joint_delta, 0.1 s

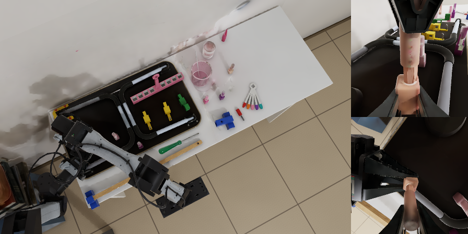R joints 34 110 103 -74 -10 -7, 315 -7 156, 3 22 -98, 66 -74 -15, 16. L joints -20 107 24 67 43 16, 315 13 80, 43 -88 -20, -90 -42 -9, 19. Camera 15 -224 1249, 23 -12 -97, -45 -89 0

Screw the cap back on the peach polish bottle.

R504516483515496868494 L499493504489502494487
